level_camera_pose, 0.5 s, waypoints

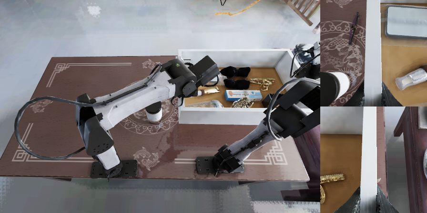R 549 513 441, 3 79 61, 100 -1 -4, 14. L 68 514 386, 2 79 61, 100 0 -3, 14. Camera 746, -3 87 50, 100 3 0
R637628360503579561600499496014 L517629347502579561600500497014

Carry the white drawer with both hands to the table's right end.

R641647369504568573600493501000 L522645354505568573600491502000
